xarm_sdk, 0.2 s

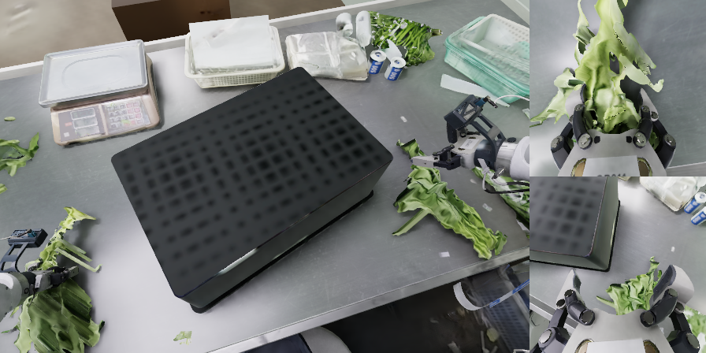R 451 -442 247, 73 32 -60, 40 -92 0, 126. L 490 499 24, 41 -10 -91, -24 -97 0, 79. Camera 201 31 798, 45 -14 -88, -30 -95 0
right.set_servo_cartesian([450.8, -441.8, 247.1, 179.9, -53.3, 23.8])
right.set_gripper_position(850)
left.set_servo_cartesian([489.8, 498.8, 24.1, 179.9, -24.7, -13.7])
left.set_gripper_position(532)

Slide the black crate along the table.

left.set_servo_cartesian([490.1, 499.3, 25.2, 179.9, -24.7, -13.7])
left.set_gripper_position(546)
